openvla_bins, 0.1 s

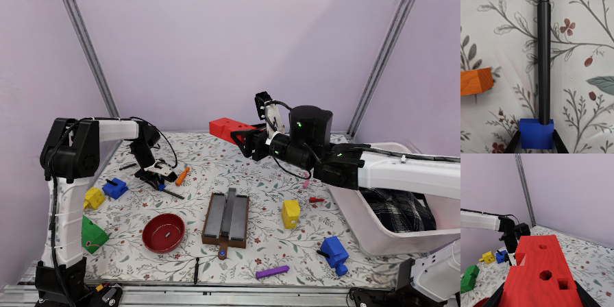R 33 -54 562, -71 -34 62, 71 -31 63, 60. L -276 122 843, 22 84 50, -43 55 -72, 29. Camera 649, -1 -77 -64

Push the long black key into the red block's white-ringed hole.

127 129 127 125 126 128 53 128 125 126 128 128 128 0
